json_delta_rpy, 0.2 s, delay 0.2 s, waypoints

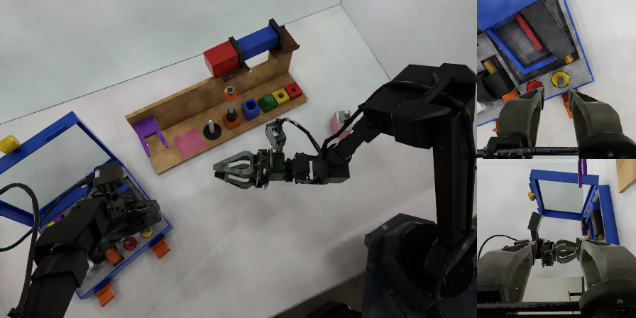R 352 -51 150, 52 85 0, -3 2 -100, 45. L 352 164 87, 3 0 -100, -25 -97 -1, 29. Camera 153 15 763, 31 -17 -94, -51 -86 -1

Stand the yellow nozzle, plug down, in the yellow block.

{"right": {"position": {"x": 0.0, "y": -0.2, "z": -0.2}, "grip": 0.65}, "left": {"position": {"x": -4.8, "y": -4.1, "z": -10.0}, "rotation": {"roll": 0.0, "pitch": 2.3, "yaw": -0.6}, "grip": 0.42}}
